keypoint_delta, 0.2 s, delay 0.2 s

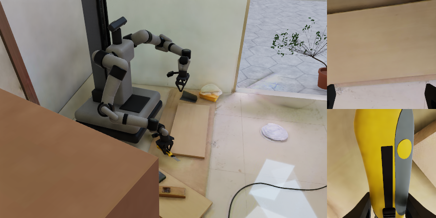R 20 1240 1339, 13 98 -12, 75 -2 66, 32. L 132 1009 1744, 2 100 -2, 31 1 95, 89. Camera 1309, 0 56 83, 100 0 0

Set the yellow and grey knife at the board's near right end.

R524491557538499527477501495
